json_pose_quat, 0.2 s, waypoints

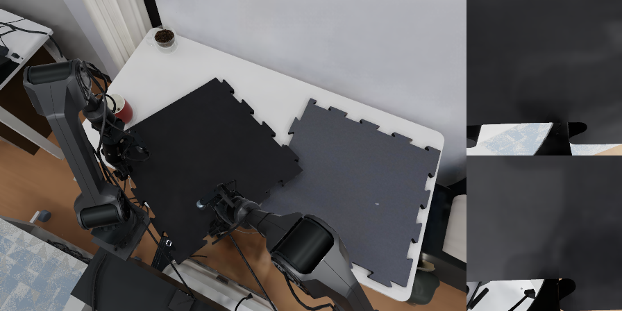R 124 62 59, -4 1 -100, 88 -48 -4, 65. L 135 466 39, -31 4 -95, -48 -87 12, 66. Camera 6 -2 964, 33 15 -93, 41 -91 0
{"right": {"position": [0.124, 0.062, 0.059], "rotation": [0.015, -0.859, -0.511, 0.015], "gripper": 0.065}, "left": {"position": [0.135, 0.466, 0.039], "rotation": [0.020, 0.954, -0.255, -0.155], "gripper": 0.066}}

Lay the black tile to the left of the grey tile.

{"right": {"position": [0.124, 0.064, 0.064], "rotation": [0.017, -0.859, -0.511, 0.011], "gripper": 0.024}, "left": {"position": [0.137, 0.469, 0.039], "rotation": [0.016, 0.954, -0.258, -0.150], "gripper": 0.025}}
